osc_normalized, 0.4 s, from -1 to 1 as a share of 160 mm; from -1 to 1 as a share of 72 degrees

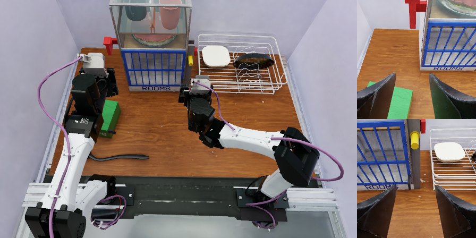R 359 -11 242, 100 3 1, 3 -100 -2, 60. L 343 299 298, 98 3 -17, 3 -100 0, 50. Camera -168 68 934, 49 -3 -87, 1 -100 5

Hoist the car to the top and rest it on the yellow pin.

[0.004, -0.006, -0.008, -0.001, 0.000, -0.006, -0.41, -0.003, -0.004, -0.002, 0.000, 0.000, 0.000, -0.17]
